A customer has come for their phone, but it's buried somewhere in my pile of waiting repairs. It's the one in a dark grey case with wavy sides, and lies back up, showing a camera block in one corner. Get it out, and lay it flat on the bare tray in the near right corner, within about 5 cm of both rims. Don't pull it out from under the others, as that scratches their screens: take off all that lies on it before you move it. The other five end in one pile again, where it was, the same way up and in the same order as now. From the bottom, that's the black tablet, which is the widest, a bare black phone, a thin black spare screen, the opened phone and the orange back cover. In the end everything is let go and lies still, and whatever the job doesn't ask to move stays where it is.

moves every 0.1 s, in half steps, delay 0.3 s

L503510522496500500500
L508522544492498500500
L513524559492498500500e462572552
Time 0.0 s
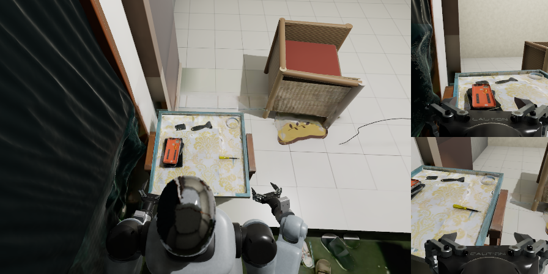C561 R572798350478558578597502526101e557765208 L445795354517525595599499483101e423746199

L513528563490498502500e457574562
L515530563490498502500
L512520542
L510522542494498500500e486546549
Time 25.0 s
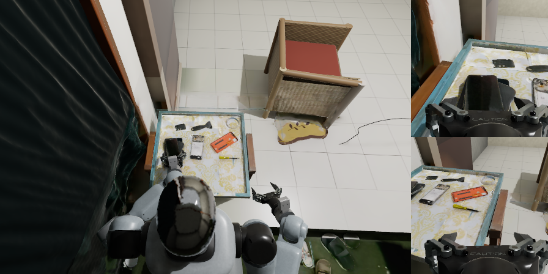C561 R572798350478558578597502526101e557765208 L455826411484555582598500519100e404788285

hold
L498516508496500498500
L497532516492498498500
L497522514494498498500
L498520510
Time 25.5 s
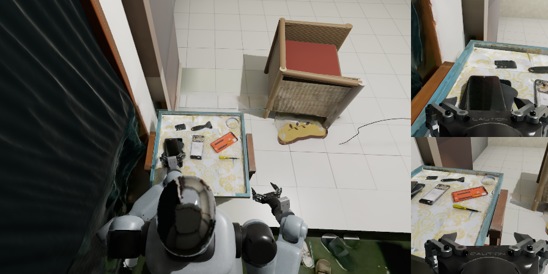C561 R572798350478558578597502526101e557765208 L454826410483554582598500520100e404788284

L498524510
L496518506
L500506502500500500460
L502498502500500500460
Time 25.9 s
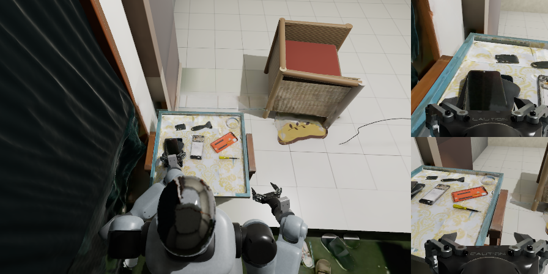C561 R572798350478558578597502526101e557765208 L454831413483557580598499521100e405788286

L502500502500500500460
L500500502500500500460
L500500502500500500460
L500500502500500500460
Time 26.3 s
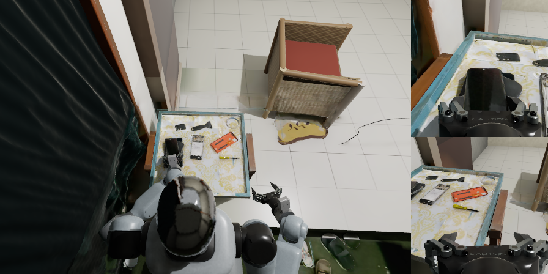C561 R572798350478558578597502526101e557765208 L454833413483557580598499521075e405788286

L500490502
L500482500
L502470500
L500460502
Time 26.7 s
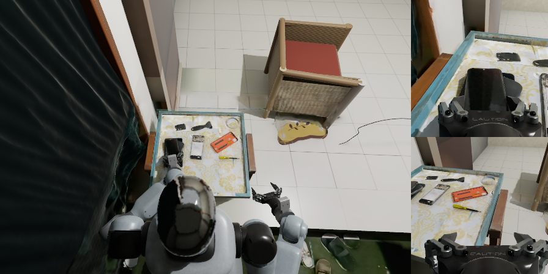C561 R572798350478558578597502526101e557765208 L454833413483557580598500521075e405788286

L500470504
L500482506
L500492502
L500492502
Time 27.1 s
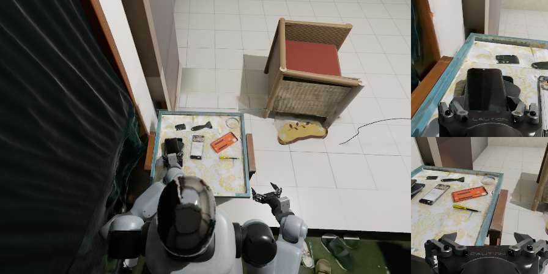C561 R572798350478558578597502526101e557765208 L454829413483558580598500521075e405788287

L500492502
L500492502
L498494502
hold
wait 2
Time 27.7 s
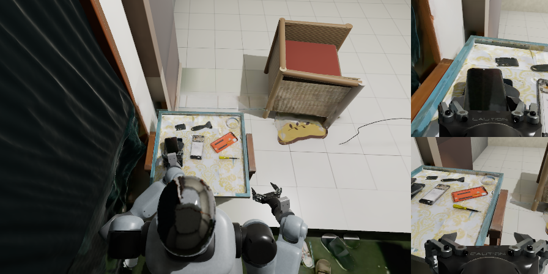C561 R572798350478558578597502526101e557765208 L454827413483558580598500521075e405788287

hold
L522500507500504500490
L543500512500510500490
L565502515500516500490
L567504517500516502490
L565504517500514502490
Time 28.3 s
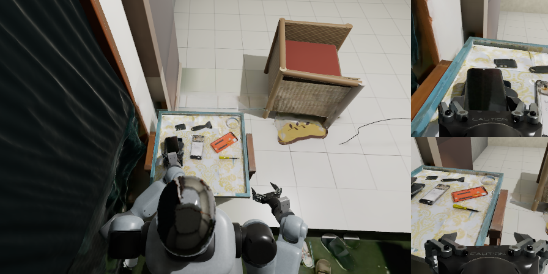C561 R572798350478558578597502526101e557765208 L456827414485557581598499519075e406788288

L565506517500514502490
L569506517498516502490
L567504517498516500490e512494540
L561512515500514500490e506490538
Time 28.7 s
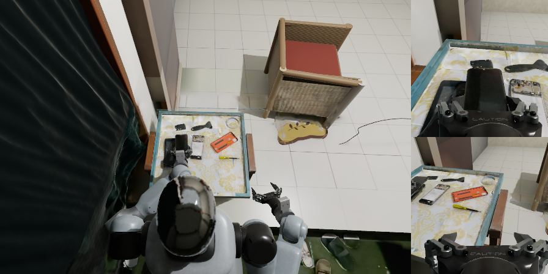C561 R572798350478558578597502526101e557765208 L468826417492557582599499510075e409789293

L551520514500514502490
L544524508498512502490
L534516508500510502490
L524512505500506500490
